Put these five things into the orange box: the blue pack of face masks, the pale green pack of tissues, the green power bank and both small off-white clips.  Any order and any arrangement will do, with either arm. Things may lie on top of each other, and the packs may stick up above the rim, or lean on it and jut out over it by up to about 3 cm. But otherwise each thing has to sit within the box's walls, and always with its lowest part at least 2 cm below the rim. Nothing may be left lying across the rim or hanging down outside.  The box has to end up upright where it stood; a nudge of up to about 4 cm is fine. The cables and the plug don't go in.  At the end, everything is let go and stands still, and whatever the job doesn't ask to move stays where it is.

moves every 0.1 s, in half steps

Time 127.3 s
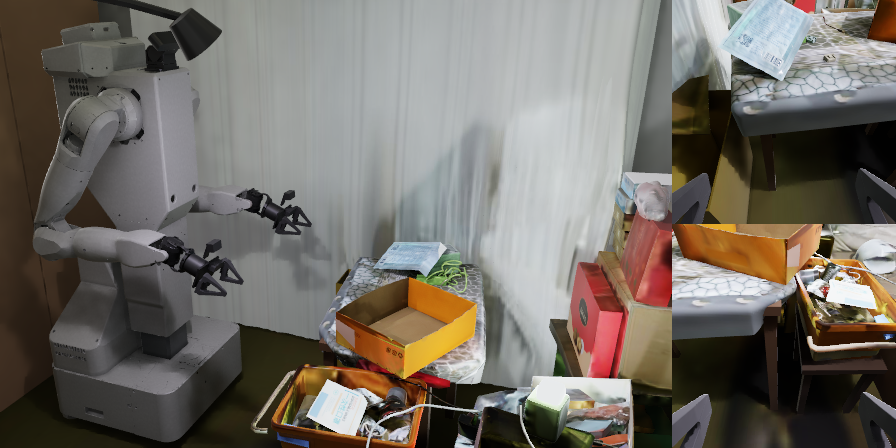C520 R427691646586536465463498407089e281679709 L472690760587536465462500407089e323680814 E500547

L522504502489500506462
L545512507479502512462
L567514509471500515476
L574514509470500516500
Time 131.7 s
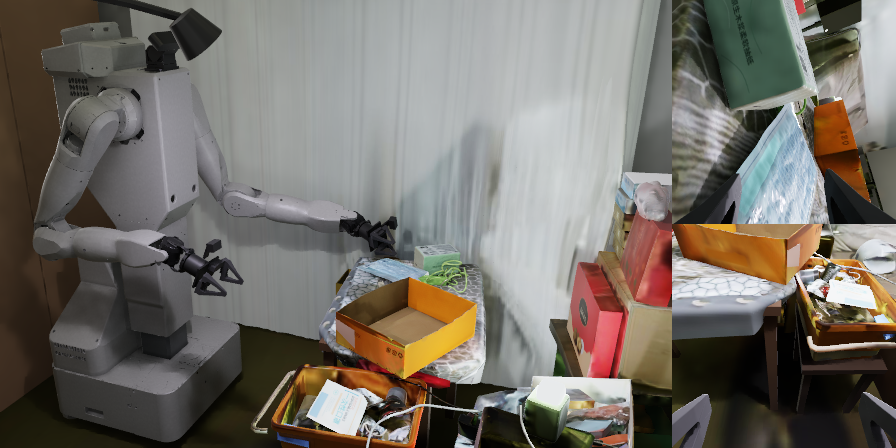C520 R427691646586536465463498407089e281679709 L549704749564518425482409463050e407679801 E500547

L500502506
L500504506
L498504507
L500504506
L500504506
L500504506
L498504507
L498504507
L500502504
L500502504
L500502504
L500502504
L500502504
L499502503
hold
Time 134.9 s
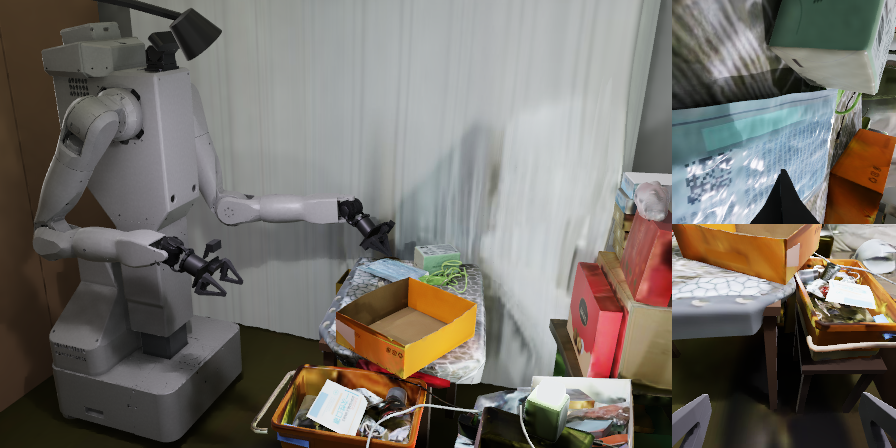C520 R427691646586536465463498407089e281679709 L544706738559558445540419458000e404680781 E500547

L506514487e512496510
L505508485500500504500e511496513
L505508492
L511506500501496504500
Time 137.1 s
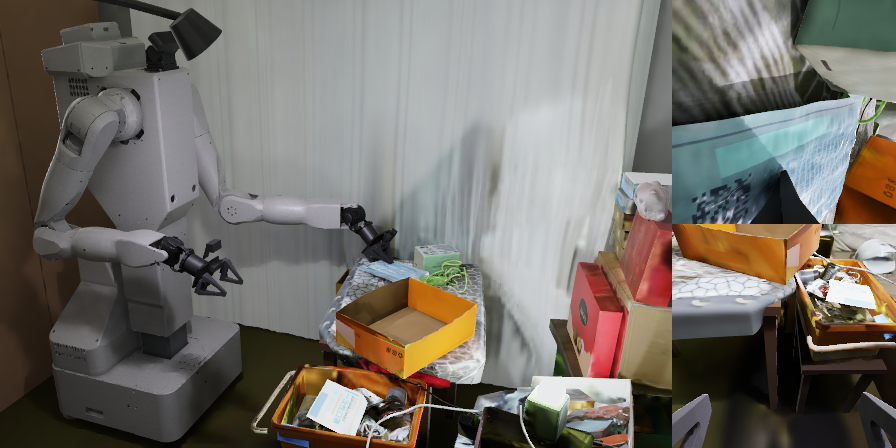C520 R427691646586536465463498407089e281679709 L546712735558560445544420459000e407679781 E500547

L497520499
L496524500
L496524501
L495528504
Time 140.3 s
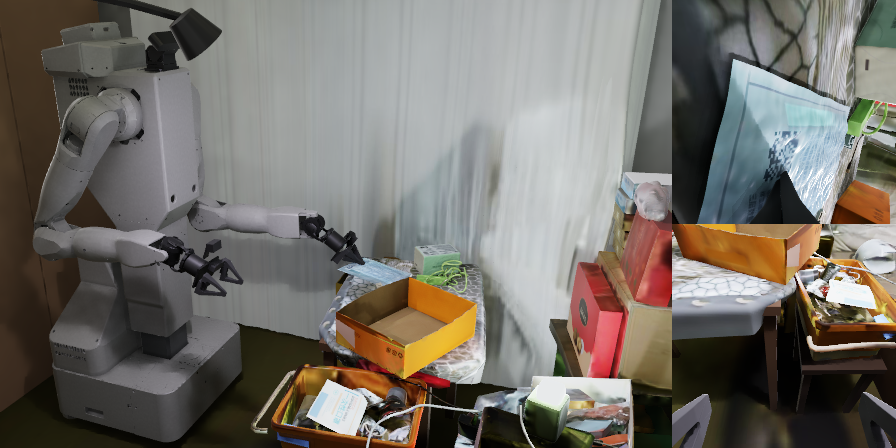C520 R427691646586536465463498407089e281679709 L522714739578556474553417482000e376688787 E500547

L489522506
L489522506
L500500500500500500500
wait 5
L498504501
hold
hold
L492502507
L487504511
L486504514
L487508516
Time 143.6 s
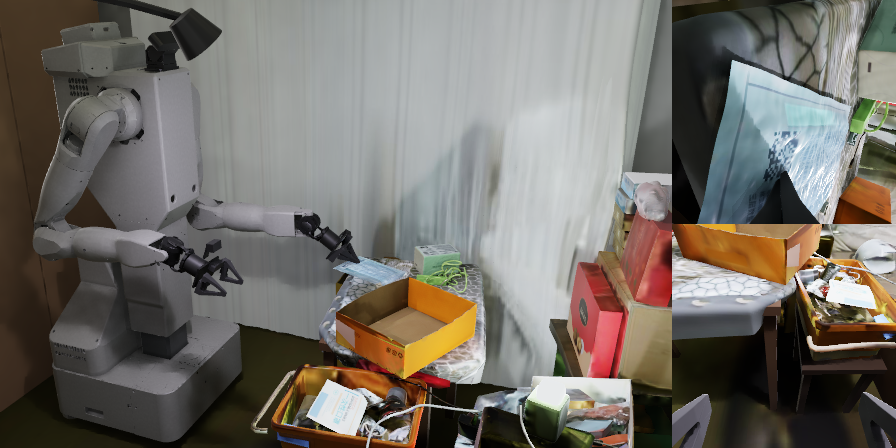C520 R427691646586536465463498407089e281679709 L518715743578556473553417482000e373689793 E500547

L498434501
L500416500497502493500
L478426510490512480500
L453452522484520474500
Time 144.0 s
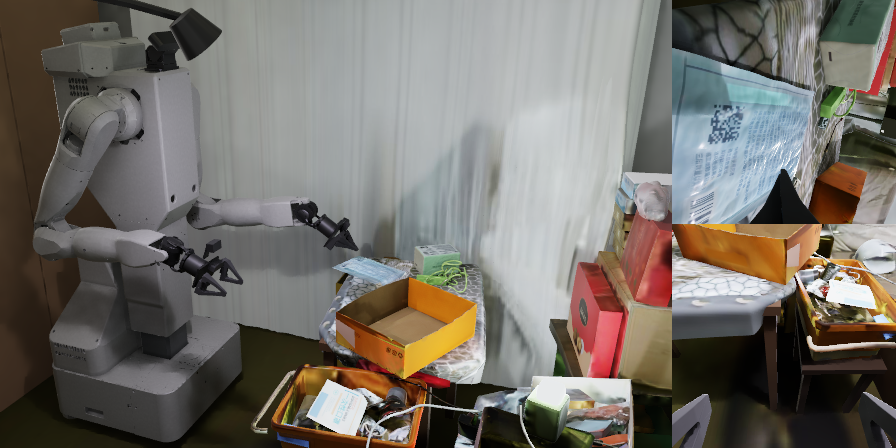C520 R427691646586536465463498407089e281679709 L515701743580550467547413483000e370689796 E500547

L456490525492514484500
L448506526493514488500
L446478516486522475500
L463470510488516479500
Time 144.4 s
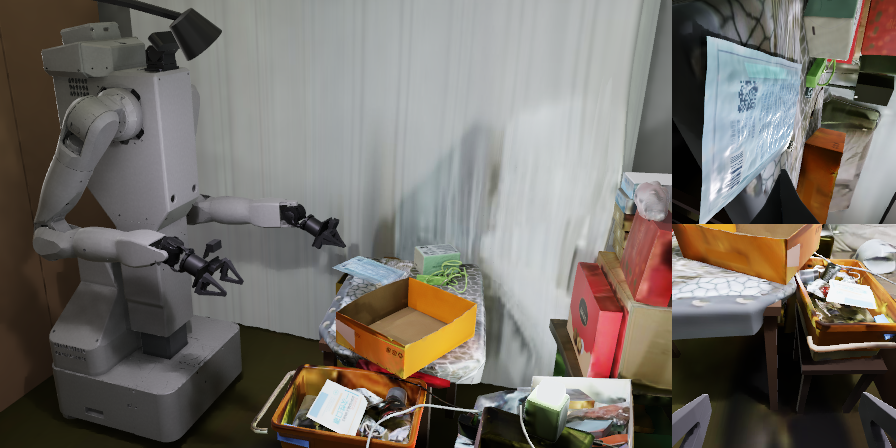C520 R427691646586536465463498407089e281679709 L504702748580538454535407485000e358688807 E500547

L459494526492514484500
L452486520485520478500
L462480512489516481500
L468512518492514484500
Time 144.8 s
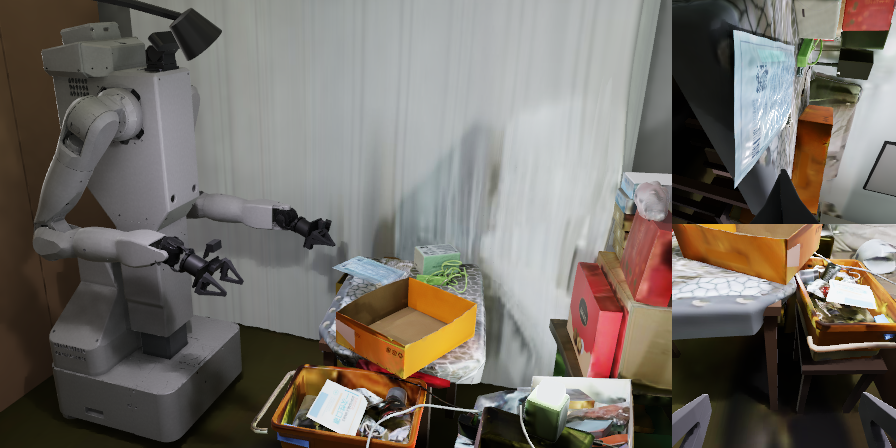C520 R427691646586536465463498407089e281679709 L496702753579525444523403488000e350686817 E500547

L477512507487518477500
L482510504492516484500
L491518505496510491500
L499510496494510489500e509500501
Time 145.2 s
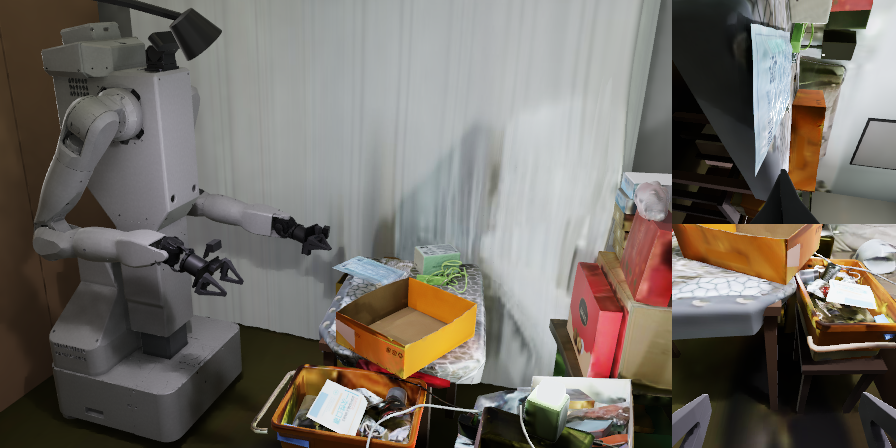C520 R427691646586536465463498407089e281679709 L493707755575515436513401491000e349685822 E500547

L503506490491510488500
L506504493492506490500
L508498493495504491500
L505496492495506491500
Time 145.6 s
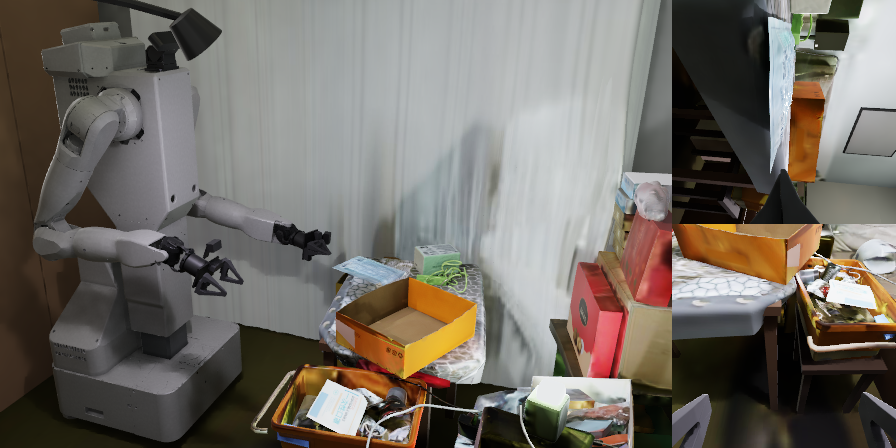C520 R427691646586536465463498407089e281679709 L493711755573511433509401494000e350685822 E500547

L505494492495506491500
L506496493495506491500
L506492493495506491500
L506488493498504494500
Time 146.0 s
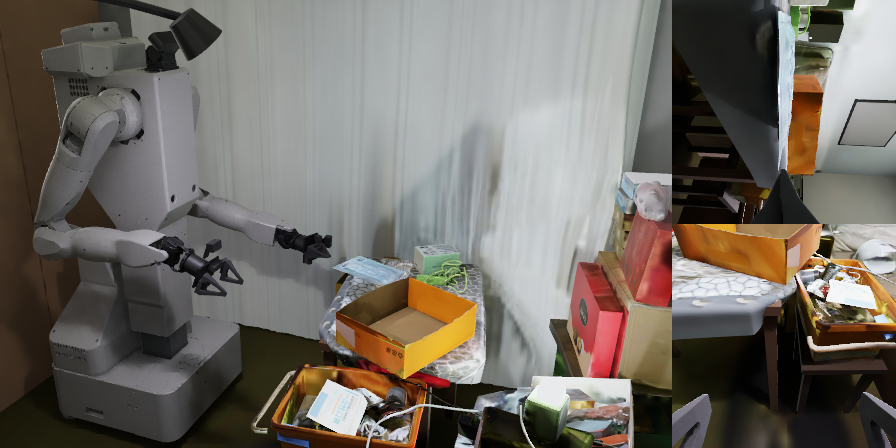C520 R427691646586536465463498407089e281679709 L493714754571507430505400496000e353685823 E500547

L506482493
L505480492
L505480492
L505480492
L504484494
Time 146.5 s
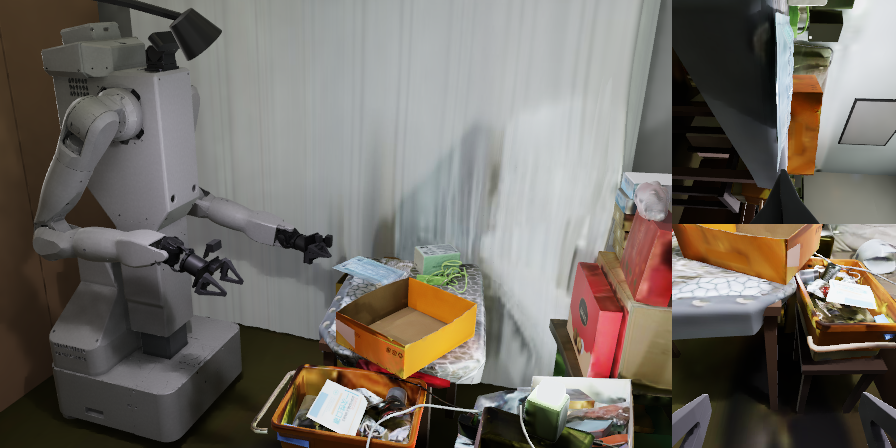C520 R427691646586536465463498407089e281679709 L493713754571506430505400496000e353685823 E500547

L503488497
L501494497
hold
hold
L500498500500500500540
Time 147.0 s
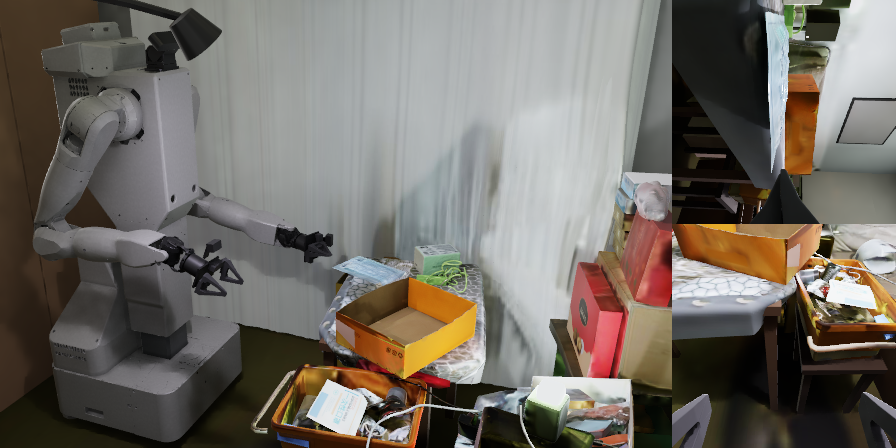C520 R427691646586536465463498407089e281679709 L493712754571505430504400496000e353685823 E500547

L499500498500500500540
L500500500500500500540
L500500500500500500522
L500500500500500500508
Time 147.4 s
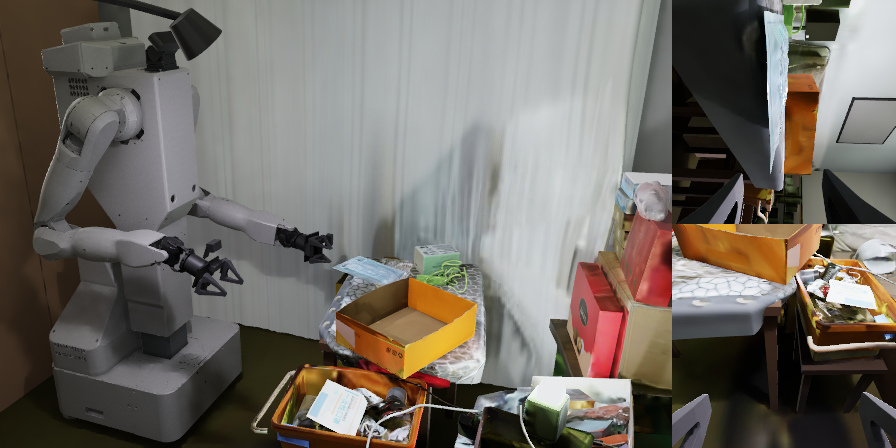C520 R427691646586536465463498407089e281679709 L493712754571505429504400496049e353685823 E500547

hold
hold
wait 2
L512508487
L527514475
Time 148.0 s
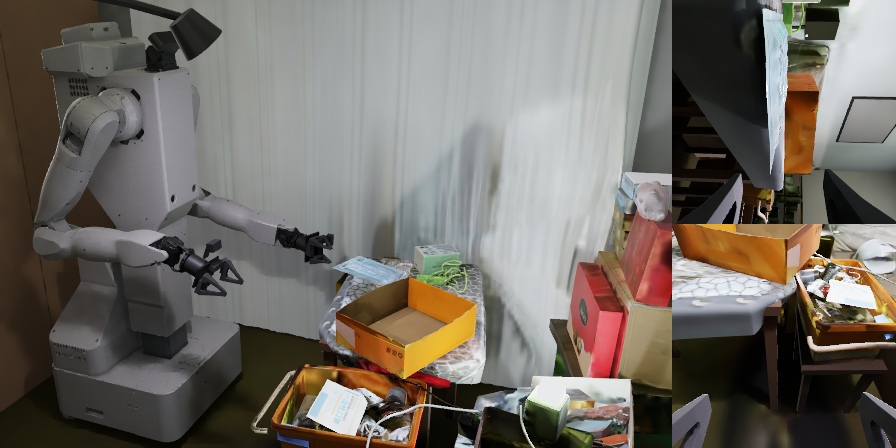C520 R427691646586536465463498407089e281679709 L494713752570505429503400496049e355685822 E500547

L542514463
L545508462497498499500
L538504464
L525504476
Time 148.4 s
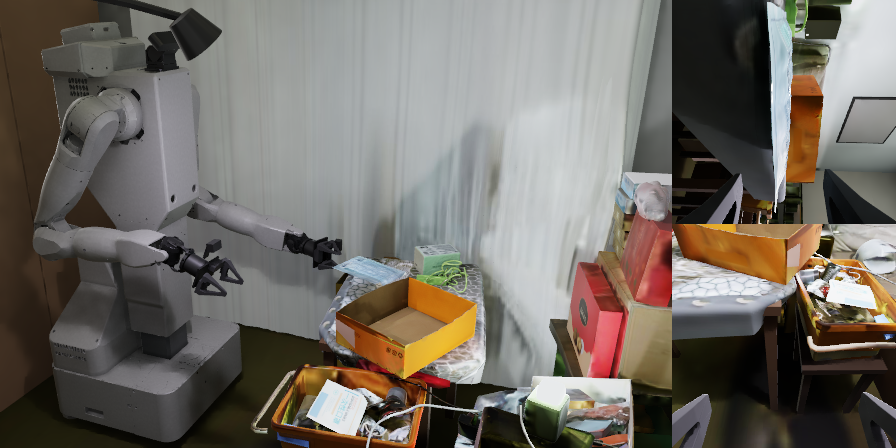C520 R427691646586536465463498407089e281679709 L502714745570504429503400497049e363687817 E500547

L519504482
L518504485
L515506484
L515502484
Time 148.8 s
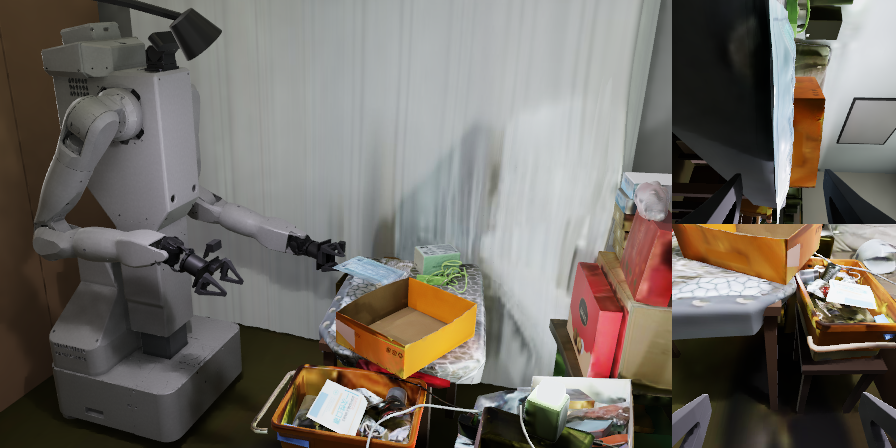C520 R427691646586536465463498407089e281679709 L505715742570504429503400497049e366687814 E500547

L514500486
L511504489
L510504488
L510504488
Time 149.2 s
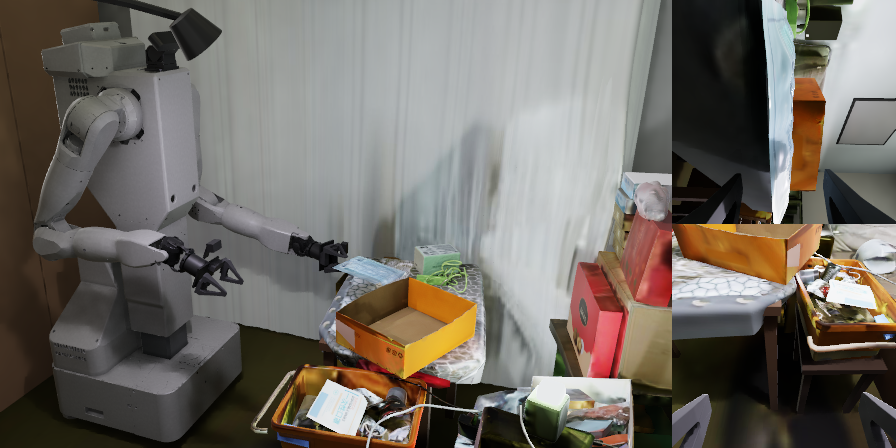C520 R427691646586536465463498407089e281679709 L507715740570504429503400497049e368688813 E500547

L508502493
L503502497
hold
L498506501
L498504501
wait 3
L500500500500500500492
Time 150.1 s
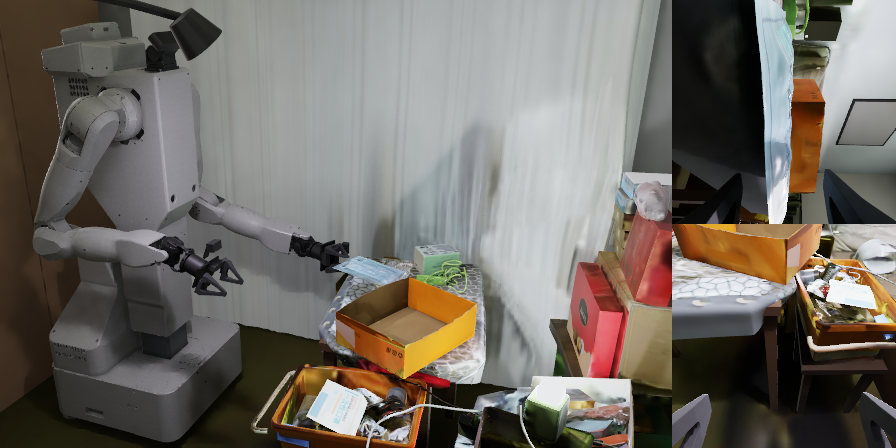C520 R427691646586536465463498407089e281679709 L508714740570504429502400497048e369688812 E500547

L500500500500500500492
L500500500500500500485
L500500500500500500485
L500500500500500500485
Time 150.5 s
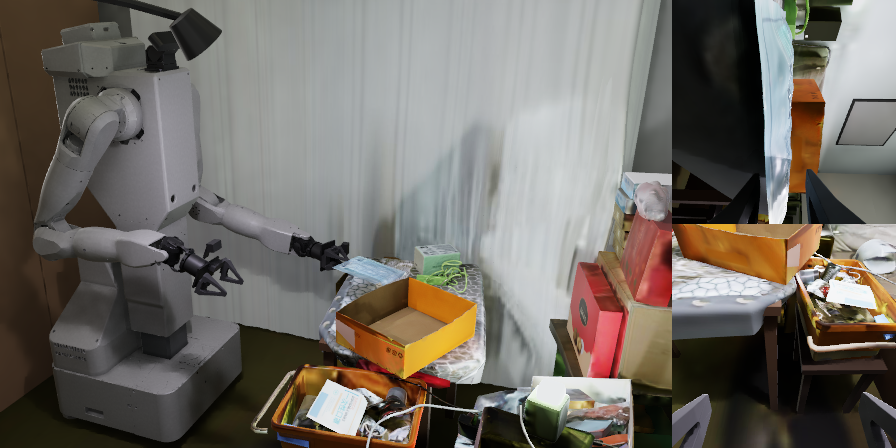C520 R427691646586536465463498407089e281679709 L508714740570504429502400497025e369688812 E500547

L500500500500500500485
L500502500500500500486
L500502500500500500489
L500500500500500500493
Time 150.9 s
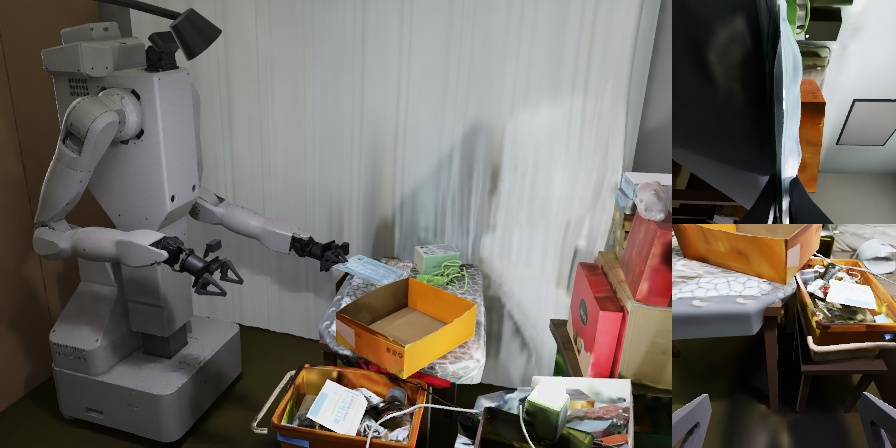C520 R427691646586536465463498407089e281679709 L508715740570504429503400497007e369688812 E500547

L500500500500500500494
L500500500500500500495
L500500500501500502495
L500500500501500502495
L500488500497500497495
L500476500496500495495
L500468500493500494495
L499460498490500491495
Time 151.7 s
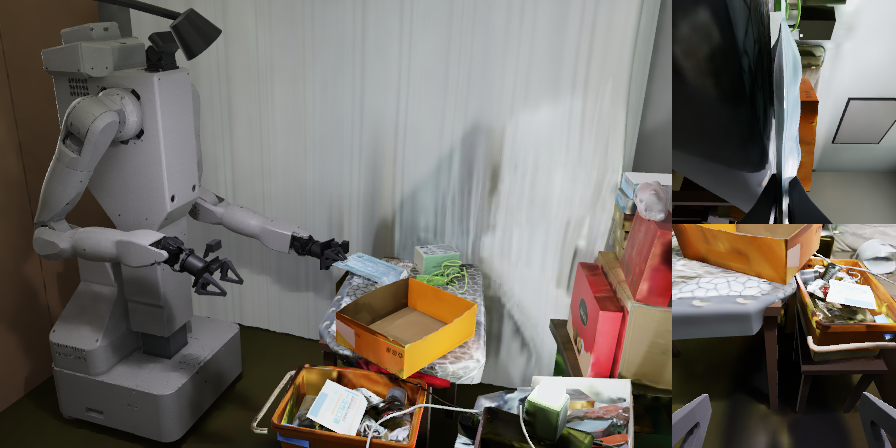C520 R427691646586536465463498407089e281679709 L508711739570500429500400499006e369688812 E500547

L500454500490500491495
L502450499492500490495
L510424498493500494495
L518402496
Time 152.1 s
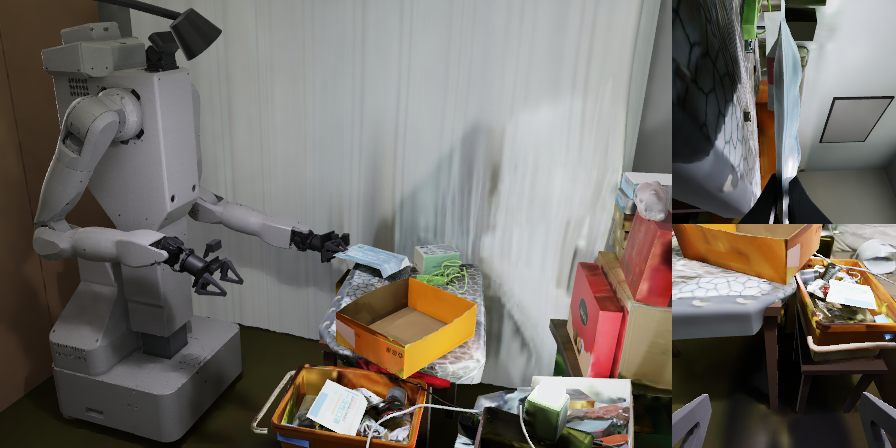C520 R427691646586536465463498407089e281679709 L509702739571496429497400503006e368688811 E500547

L532392488500494500495
L540394476504490505495e517504453
L538426475504488505495e515504448
L526450478501490502495
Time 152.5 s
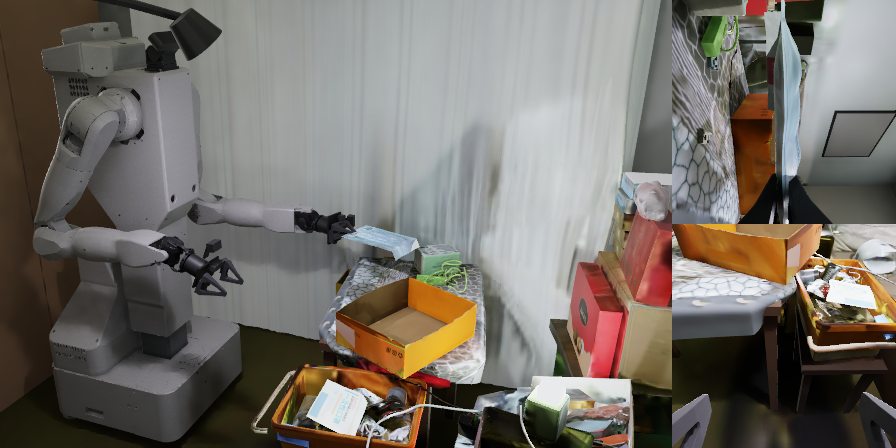C520 R427691646586536465463498407089e281679709 L516685736575500434500400500006e371688805 E500547

L517484487503492503495
L512496491504494505495
L512492493502494506495
L513488489501494504495
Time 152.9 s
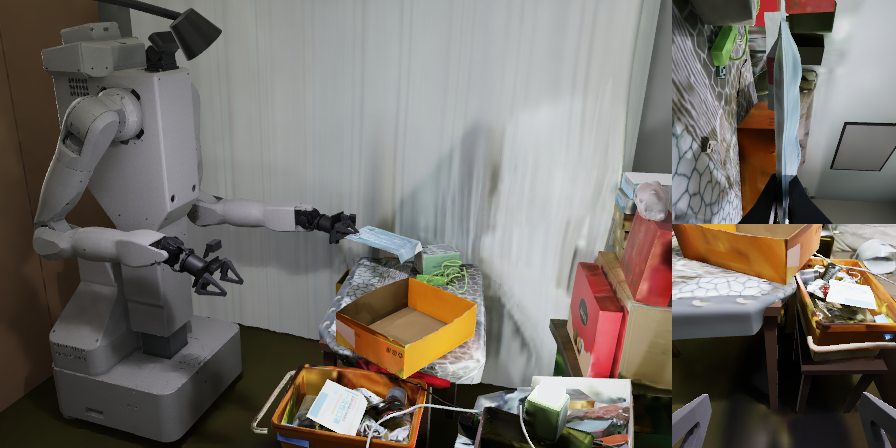C520 R427691646586536465463498407089e281679709 L518686735578506438505400497006e372689802 E500547

L515482488503494501495
L509482490
L504486494
L502490499
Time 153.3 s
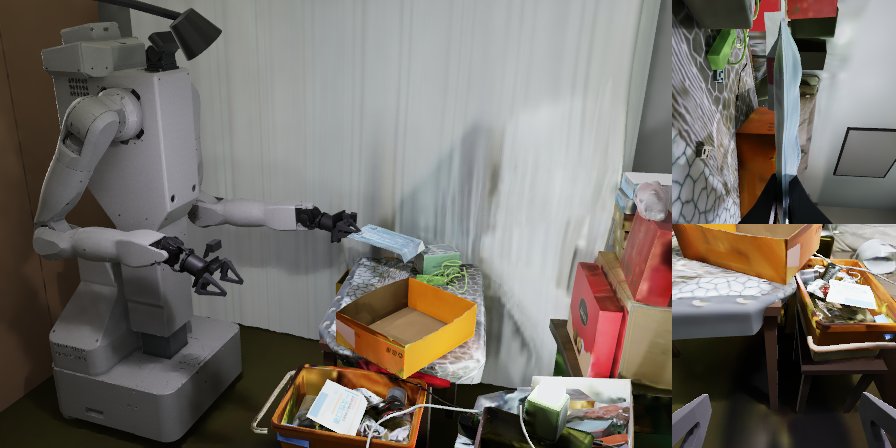C520 R427691646586536465463498407089e281678709 L519685734579507440506400496006e373688800 E500547

L500494500
L502494499
L502494499
L500494500
L500494500
L502494499
L502494499
L500494500
L500494500
L502494499
L502494499
L500496500
L500494500
L502494499
L502496499
L500496500
L500496500
L502494499
L502494499
L500494500
L500494500
L502496499
L502496499
R500486500e500486500 L500482500e500486500
R500472500e500472500 L500468500e500472500
R500460500e500460500 L502454499e502460499
R500454500e500454500 L502450499e502454499
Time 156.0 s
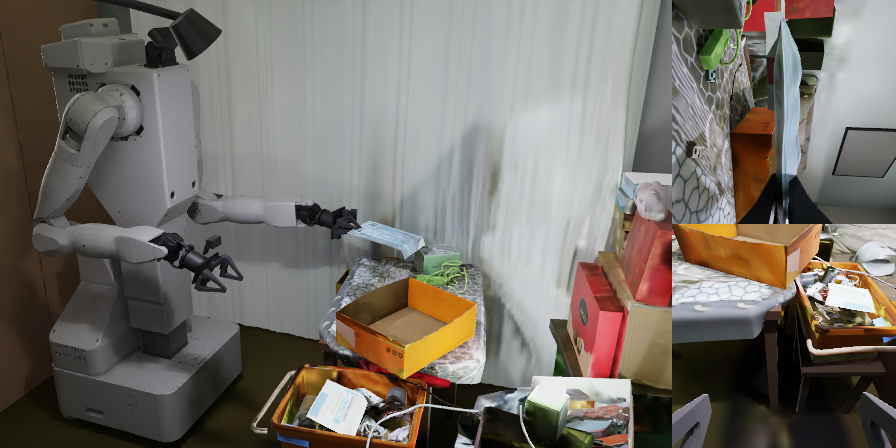C520 R427687646586536465463498407089e281675709 L519681734579507440506400496006e373685800 E500547

R500452500e500454500 L500450500e500454500
R500454500e500454500 L500448500e502454499
R500454500e500454500 L502450499e502454499
R500454500e500454500 L502450499e502454499
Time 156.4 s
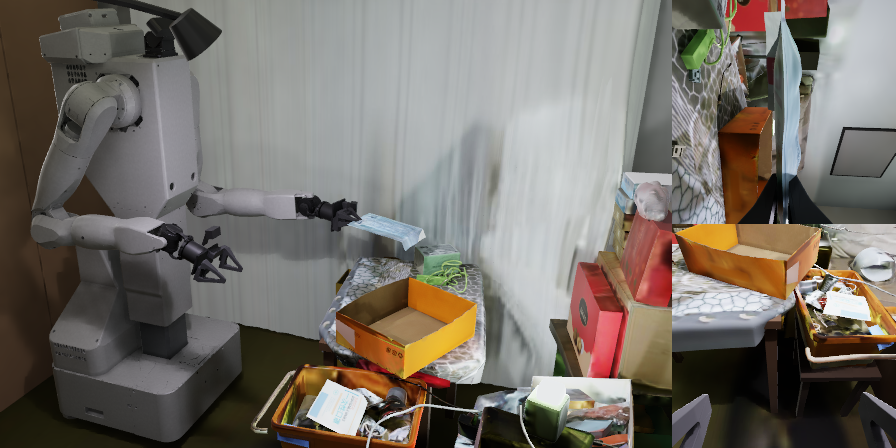C520 R427681646586536465463498407089e281669709 L519674734579507440506400496006e373679800 E500547

R500452500e500454500 L500450500e502454499
R500452500e500454500 L500448500e500454500
R500452500e500454500 L502450499e502454499
R500452500e500454500 L500450500e502454499
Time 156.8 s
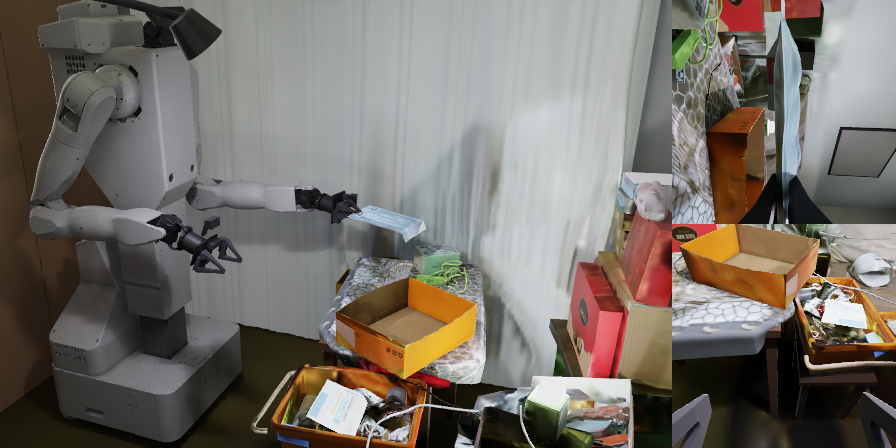C520 R427673646586536465463498407089e281661709 L519667734579507440506400496006e373671800 E500547

R500454500e500452500 L500450500e500454500
R500454500e500452500 L502450499e502452499
R500454500e500454500 L502448499e502454499
R500454500e500454500 L500450500e500454500
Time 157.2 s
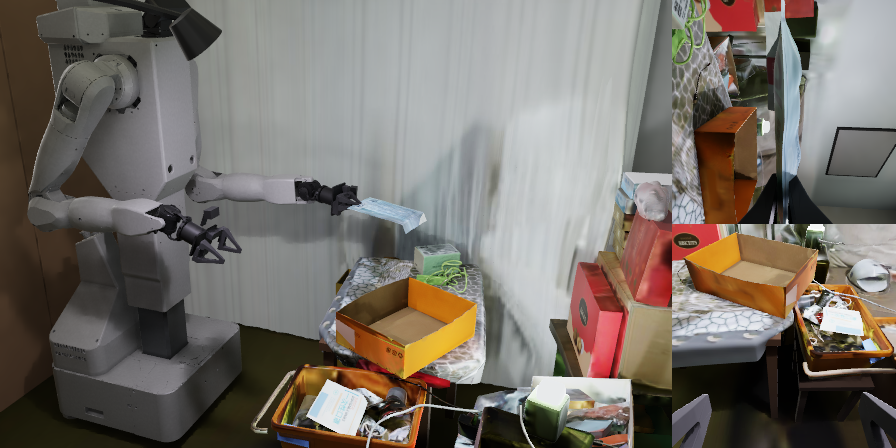C520 R427666646587536465463498407089e281654709 L519659734579507440505400496006e373664800 E500547

R500456500e500454500 L500450500e500454500
R500454500e500454500 L500450500e502454499
R500454500e500454500 L502450499e502454499
R500454500e500454500 L500450500e502454499
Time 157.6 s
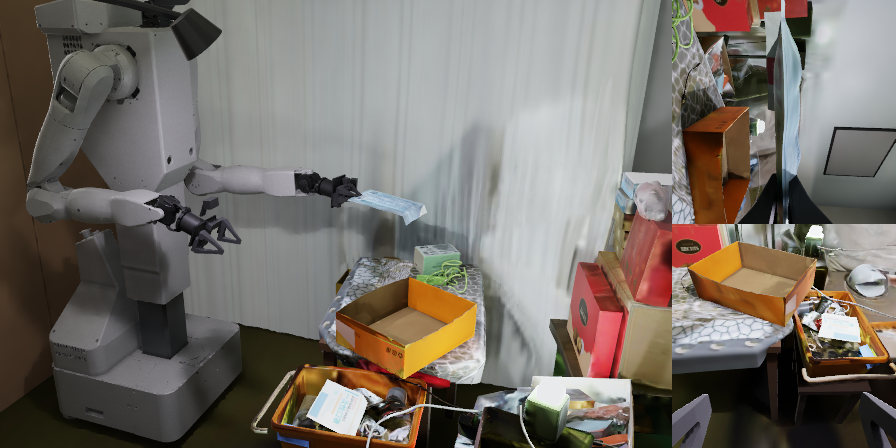C520 R427659646587536465463498407089e281647709 L519653734579507440505400496006e373657800 E500547

R500454500e500454500 L500450500e500454500
R500454500e500454500 L500450500e502454499
R500454500e500454500 L500450500e500454500
R500454500e500454500 L500450500e502454499
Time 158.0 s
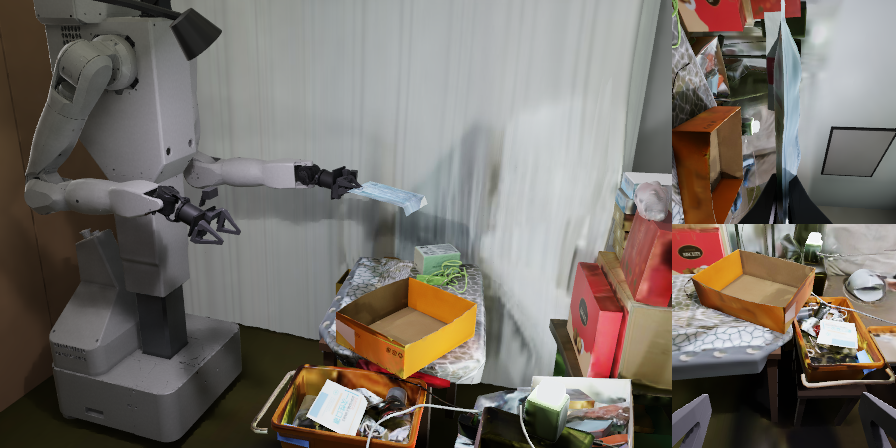C520 R427652646587536465463498407089e281640709 L519645734579507440505400496006e373650800 E500547

R500454500e500454500 L500452500e500454500
R500454500e500454500 L502454499e502454499
R500454500e500454500 L502454499e500454500
R500454500e500454500 L500454500e500452500
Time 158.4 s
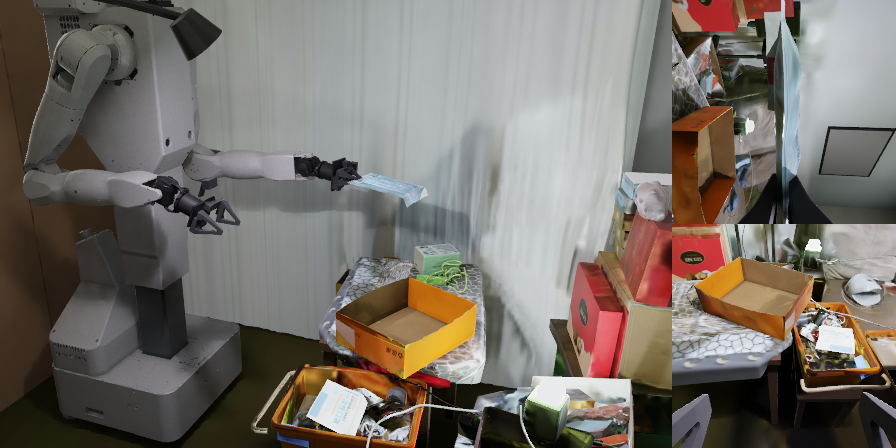C520 R427645646587536465463498407089e281633709 L519638734579507440505400496006e373643800 E500547

R500454500e500454500 L501454502e500452500
R500454500e500454500 L502454499e500454500
R500456500e500454500 L500454500e500454500
R500456500e500454500 L500454500e500454500
